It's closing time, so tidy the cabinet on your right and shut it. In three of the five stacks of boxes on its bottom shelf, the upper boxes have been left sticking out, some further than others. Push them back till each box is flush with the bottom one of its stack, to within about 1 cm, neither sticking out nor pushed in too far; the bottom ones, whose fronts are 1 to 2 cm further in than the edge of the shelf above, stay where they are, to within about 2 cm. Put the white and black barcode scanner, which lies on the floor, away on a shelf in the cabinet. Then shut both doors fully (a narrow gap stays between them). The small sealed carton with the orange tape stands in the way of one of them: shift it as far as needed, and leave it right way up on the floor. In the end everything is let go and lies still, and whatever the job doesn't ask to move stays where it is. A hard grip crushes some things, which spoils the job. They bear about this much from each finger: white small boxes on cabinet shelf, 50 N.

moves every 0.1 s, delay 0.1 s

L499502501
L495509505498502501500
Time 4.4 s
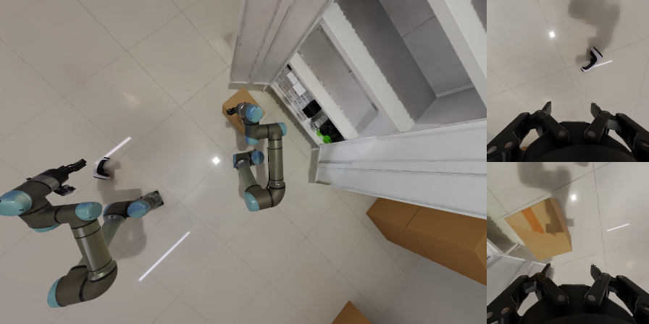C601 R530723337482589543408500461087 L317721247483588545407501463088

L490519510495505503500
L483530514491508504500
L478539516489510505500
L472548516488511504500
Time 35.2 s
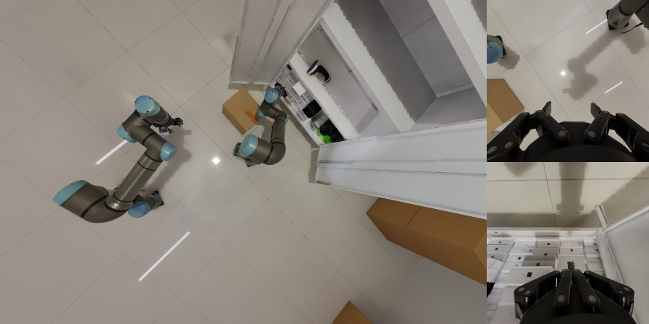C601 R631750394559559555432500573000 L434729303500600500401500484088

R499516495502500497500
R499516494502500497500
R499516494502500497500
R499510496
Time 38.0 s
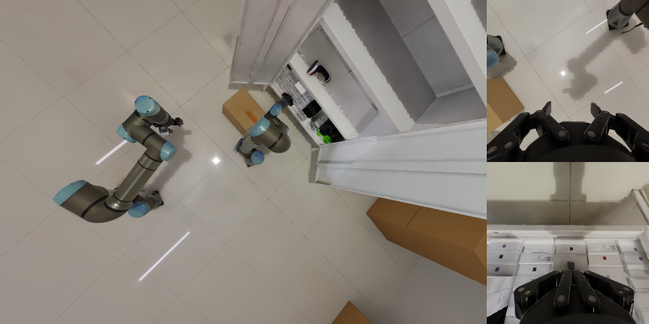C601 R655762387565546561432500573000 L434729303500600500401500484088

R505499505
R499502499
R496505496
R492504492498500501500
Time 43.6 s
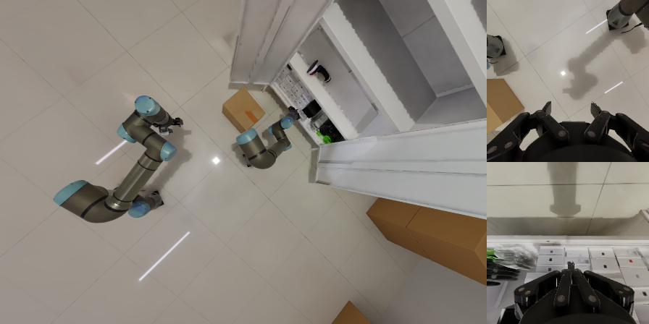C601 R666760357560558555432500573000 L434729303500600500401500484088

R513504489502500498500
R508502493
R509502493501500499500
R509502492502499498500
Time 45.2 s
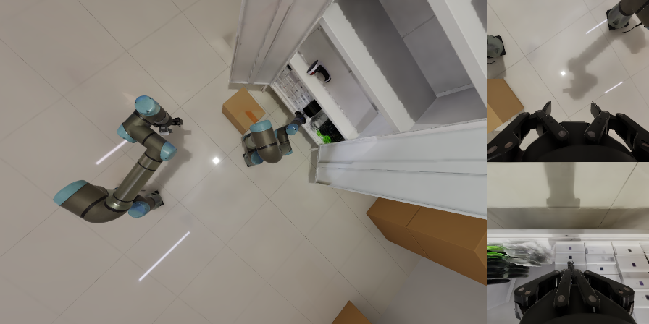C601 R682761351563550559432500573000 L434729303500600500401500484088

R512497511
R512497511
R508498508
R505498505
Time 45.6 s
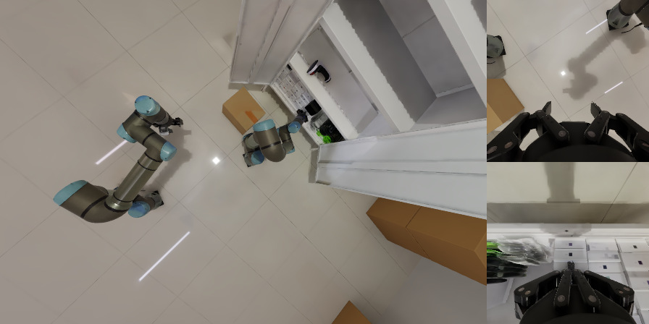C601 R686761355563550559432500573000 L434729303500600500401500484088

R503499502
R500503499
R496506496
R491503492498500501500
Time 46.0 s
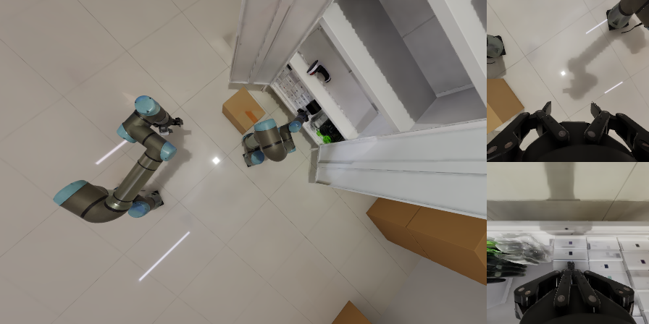C601 R687761355564550559432500573000 L434729303500600500401500484088

R490498491497500503500
R489493489496500504500
R489494489496500504500
R490493490496499503500
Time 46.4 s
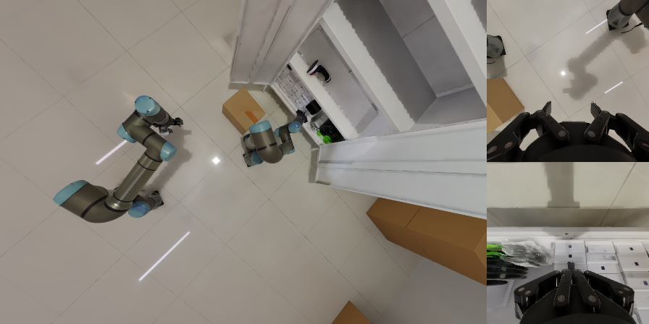C601 R683760352562555557432500574000 L434729303500600500401500484088

R491491492496500504500
R493488492496500505500
R493486493495500505500
R493486493495500505500
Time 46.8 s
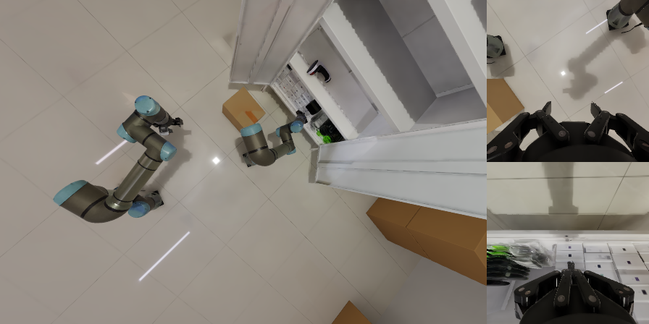C601 R680757349558561554432500573000 L434729303500600500401500484088

R493487493495500505500
R495491495497500503500
R497490496496500504500
R498488497495500505500
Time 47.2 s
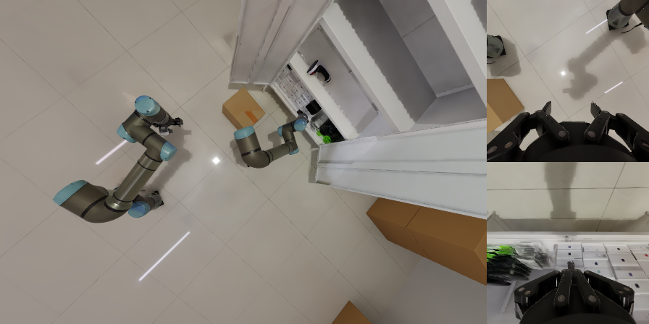C601 R678753347554567551432500573000 L434729303500600500401500484088

R498482497494500506500
R498484497495500505500
R503489502497500503500
R508494507
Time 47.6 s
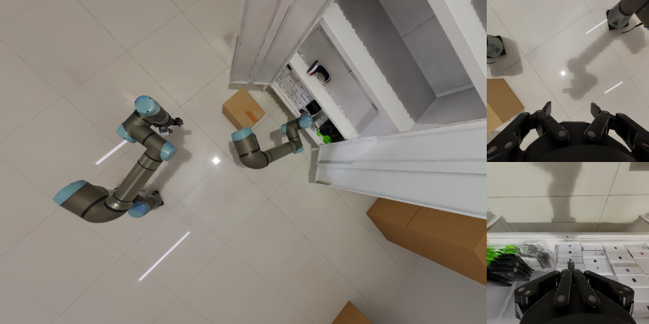C601 R677748346550574546432500574000 L434729303500600500401500484088

R512497511
R512496511
R512497511
R512497511
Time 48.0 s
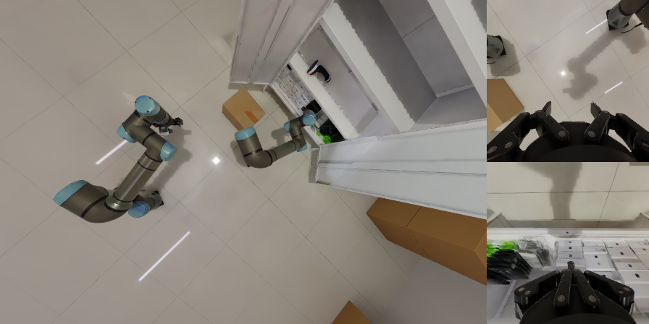C601 R681747350549574545432500573000 L434729303500600500401500484088

R511497510
R510497510
R508497508
R506498506
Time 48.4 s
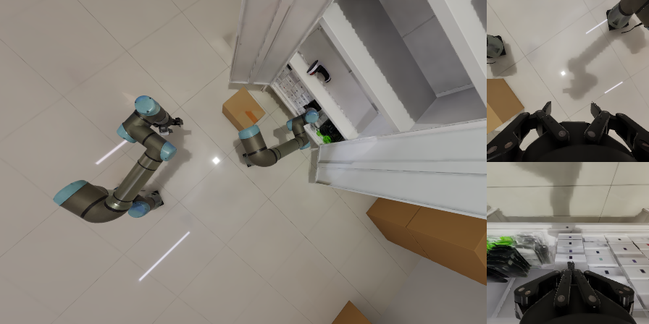C601 R685746353549574545432500573000 L434729303500600500401500484088

R504498503
R499500500
R496500497
R493501495
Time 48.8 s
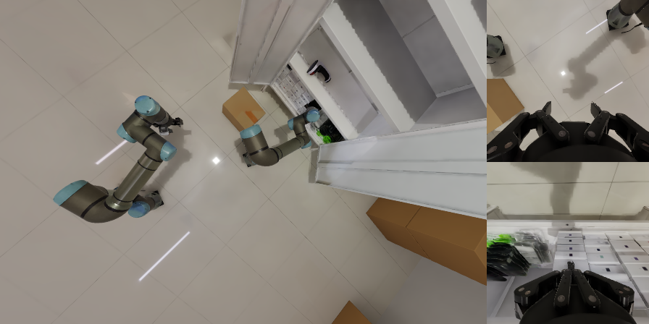C601 R686745354549574545432500573000 L434729303500600500401500484088

R494501495
R494501495
R494501496
R495501496
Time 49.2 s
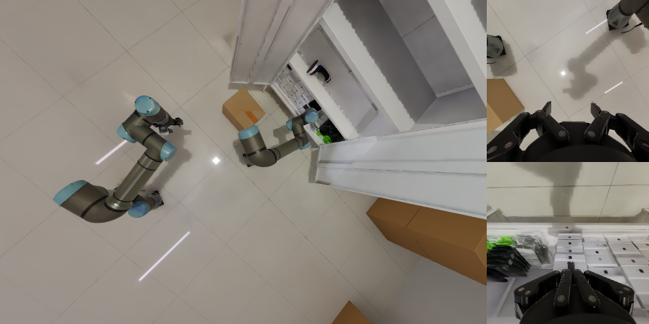C601 R684745353549574545432500573000 L434729303500600500401500484088

R495501497
R496501497
R496501497
R497501498
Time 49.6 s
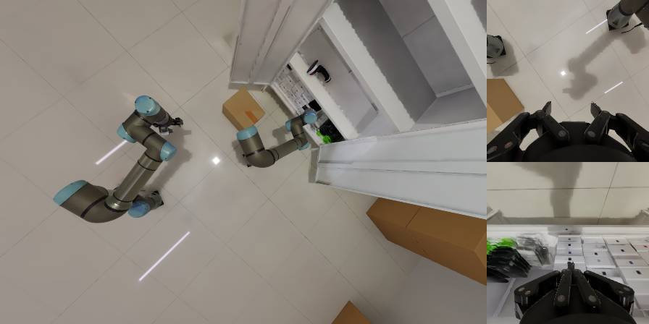C601 R682746352549574545432500573000 L434729303500600500401500484088

R496495498
R495489499
R496490499
R498495500
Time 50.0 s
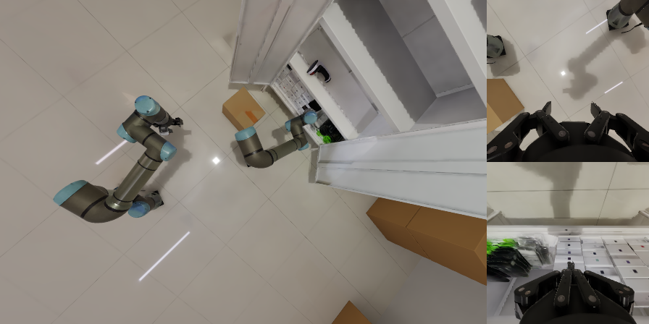C601 R681744351549574545432500573000 L434729303500600500401500484088

hold
hold
R495503504500500502500
R483510517499499507500
R463521535498498513500
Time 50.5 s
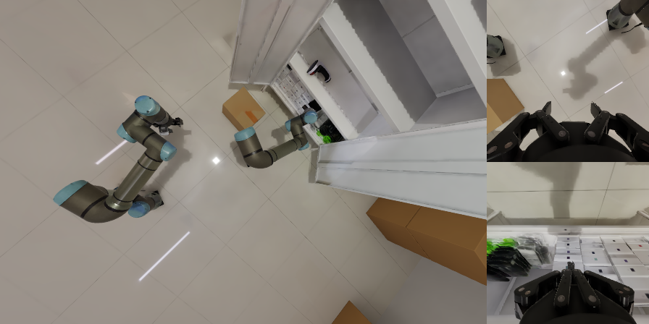C601 R679744352548575545432499573000 L434729303500600500401500484088

R441530550496497519500
R420538557492497523500
R403540556488497524500
R391542548483497522500
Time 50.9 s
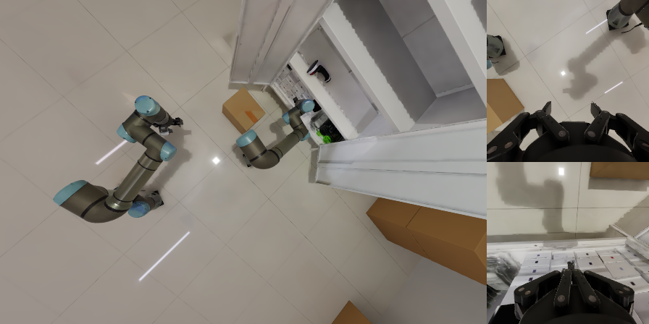C601 R657755369527587541431487572000 L434729303500600500401500484088

R384540537480498519500
R384536524478498515500
R392530511479498510500
R407524501481498506500
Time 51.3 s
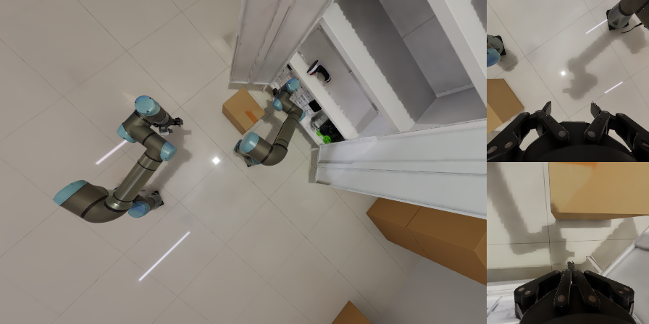C601 R615769382504598518432490573000 L434729303500600500401500484088

R429518496485499503500
R456511496490499501500
R481505498496499500500
R496501500
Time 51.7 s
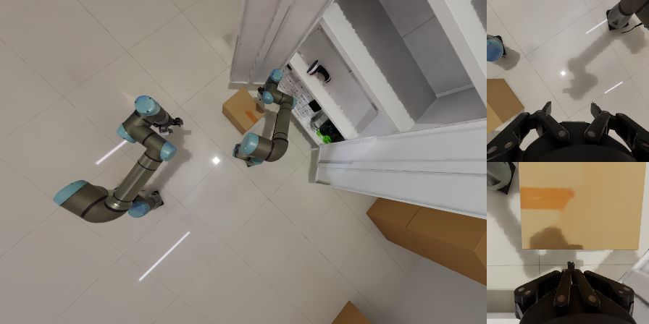C601 R591775381500600500431500572000 L434729303500600500401500484088

hold
hold
hold
R499506499500500500540
R498512499500500500540
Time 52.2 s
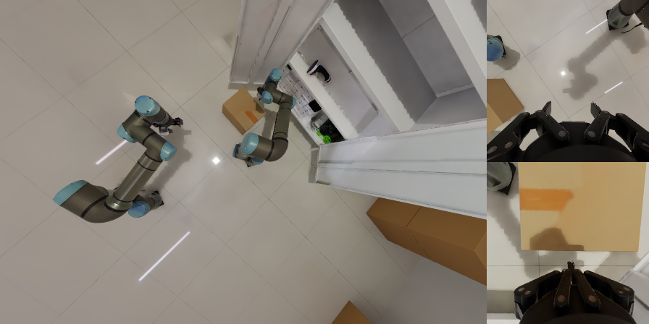C601 R590775381500600500431500572000 L434729303500600500401500484088

R497517499500501500540
R497517500500501500540
R497517499500501500540
R497515499500500500540
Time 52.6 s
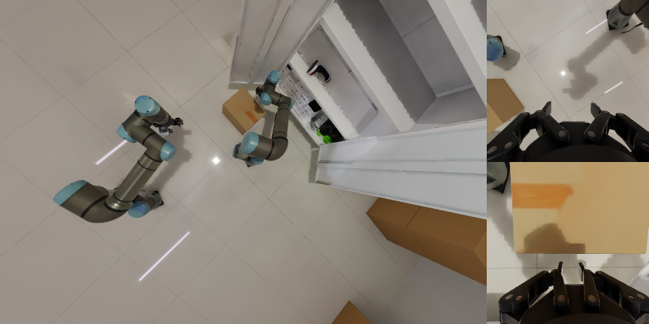C601 R590780380500600500431500573043 L434729303500600500401500484088

R496515498500500500537
R496515499499500500525
R493513496499500501512
R490511495
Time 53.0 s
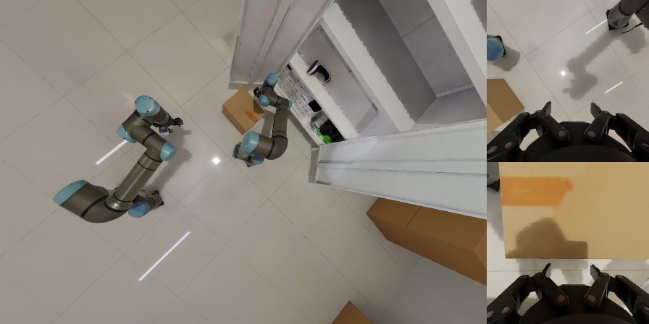C601 R588785380500600500431500573086 L434729303500600500401500484088

R487506492
R486502492
R486499491
R485499492
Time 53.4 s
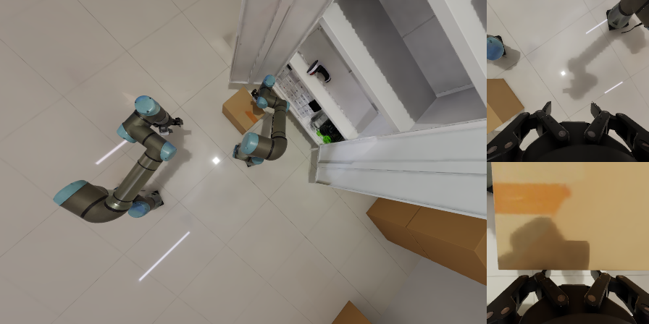C601 R584787377500600500431500573087 L434729303500600500401500484088

R484499491
R484500491
R485500490
R487500491
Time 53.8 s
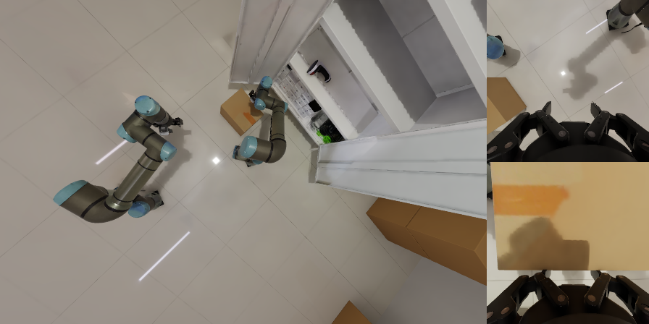C601 R579787374500600500431500573087 L434729303500600500401500484088

R487500491
R486500491
R484500491
R484500491
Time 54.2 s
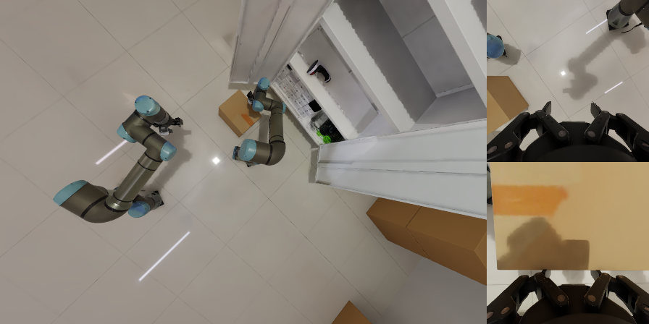C601 R575787371500600500431500573087 L434729303500600500401500484088

R484500490
R485500490
R485499490
R487500492
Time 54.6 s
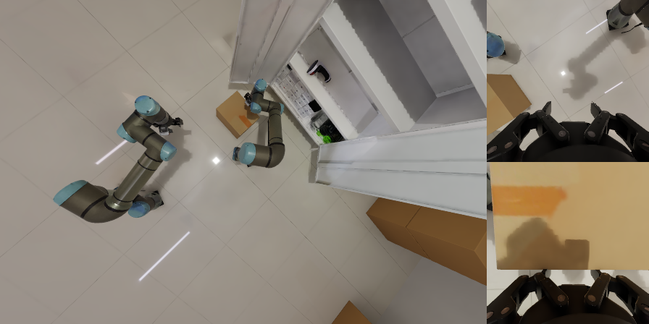C601 R569787368500600500431500573087 L434729303500600500401500484088

R486500491
R486500491
R484500490
R485500490
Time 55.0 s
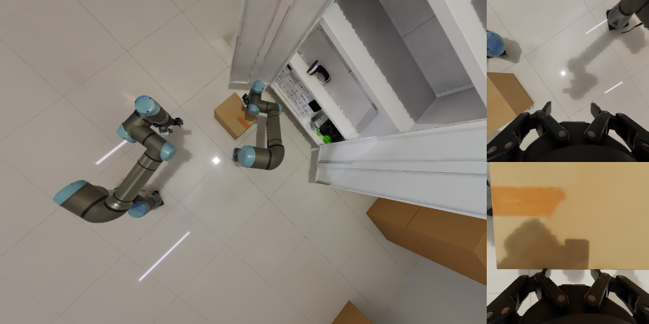C601 R565786366500600500431500573087 L434729303500600500401500484088

R484500490
R485500490
R484500490
R487500491
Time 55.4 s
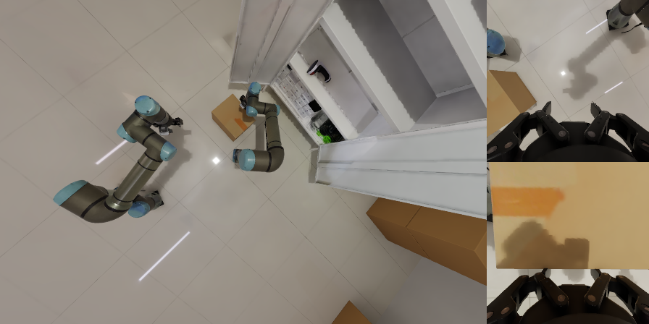C601 R560786362500600500431500573087 L434729303500600500401500484088

R486500491
R487500491
R485500491
R485499491
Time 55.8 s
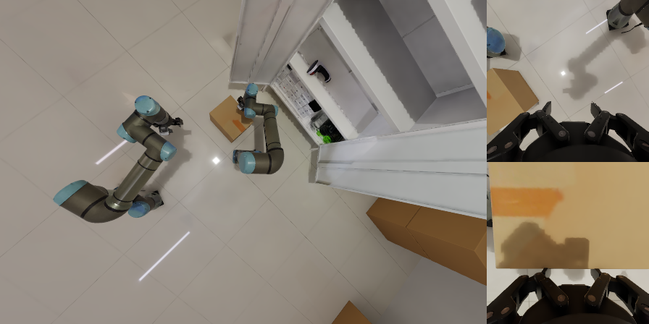C601 R555786359500600500431500573087 L434729303500600500401500484088

R484500490
R484500490
R485500490
R487500491
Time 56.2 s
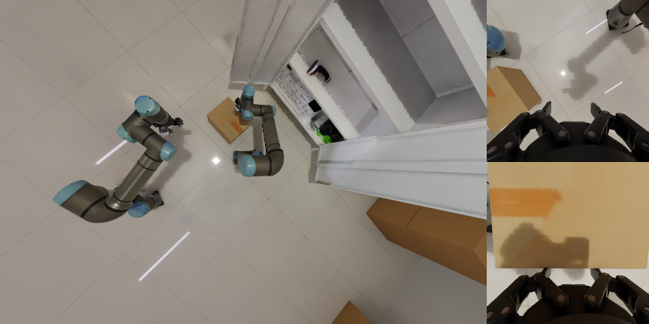C601 R550785356500600500431500573087 L434729303500600500401500484088

R488500491
R488500492
R490500494
R497499499500500500460
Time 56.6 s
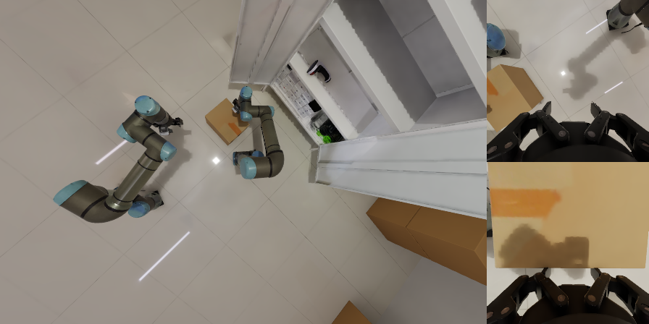C601 R546785354500600500431500573087 L434729303500600500401500484088

R503498503500500500460
R505498505500500500460
R506495505500500500460
R506493505500500500460
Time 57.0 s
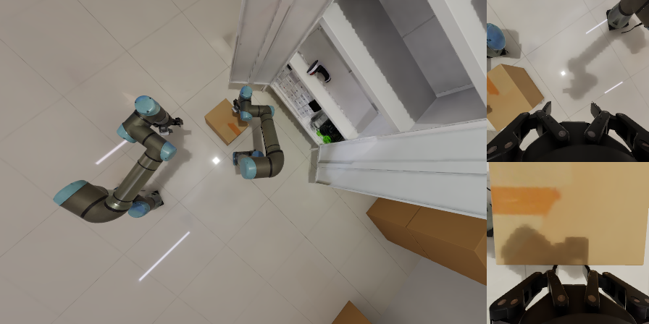C601 R546784354500600500431500573051 L434729303500600500401500484088

R505488504500500500460
R503485504500500500464
R502483502500500500479
R502488502500500500492
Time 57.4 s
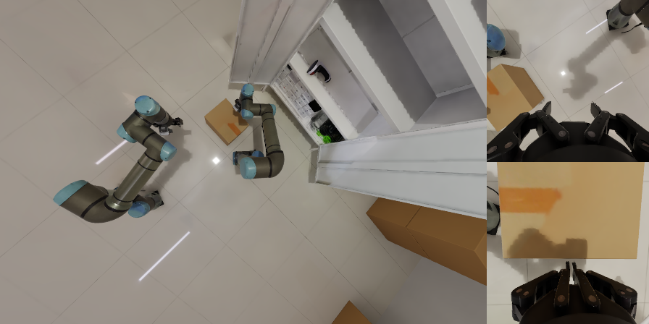C601 R548780356500600500431500573004 L434729303500600500401500484088

R501494501
hold
hold
hold
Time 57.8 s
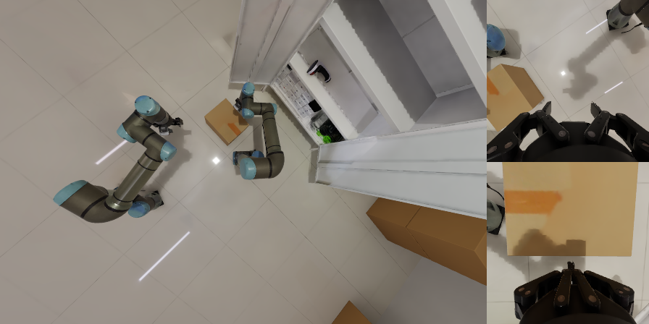C601 R548778356500600500431500573000 L434729303500600500401500484088

R500500501500501499500
R501499504500502498500
R501498508501505495500
R501497513502507493500
R500497517503509490500
R500495522504511488500
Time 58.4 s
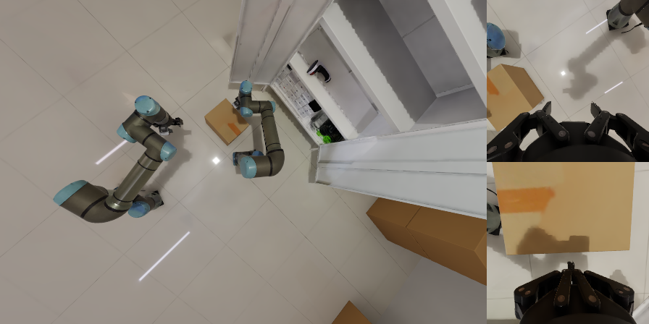C601 R548777359507600501436503577000 L434729303500600500401500484088

R498494526505513487500
R496492531507514486500
R492491534510515485500
R489489536513515485500
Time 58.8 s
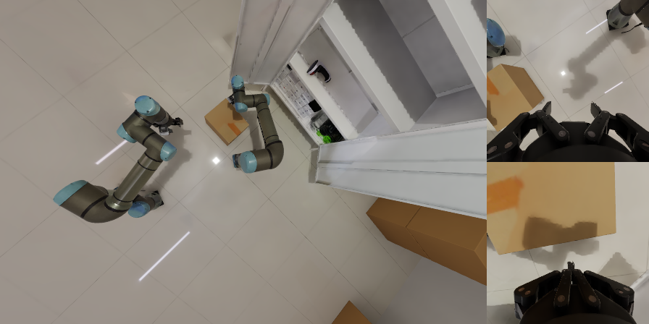C601 R548775369524597506451507587000 L434729303500600500401500484088

R484488537516515485500
R479486538518515486500
R474485539520515487500
R470484538522515489500
